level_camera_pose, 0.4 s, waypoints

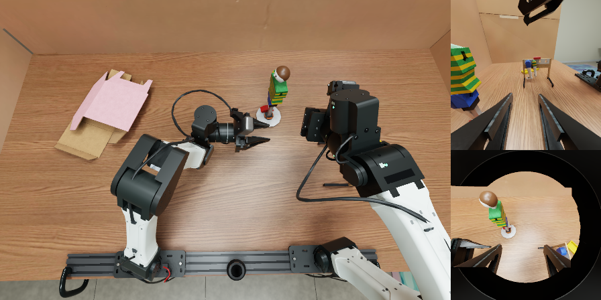R 232 521 285, 8 65 76, 100 -3 -8, 70. L 115 649 293, 100 2 0, 0 5 -100, 41. Camera 784, 0 94 35, 100 0 0
R558630321508565576600497492070 L529662323600502500500505400041

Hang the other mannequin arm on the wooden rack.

R538627339526540588596500471070 L513653347600500497497501400042
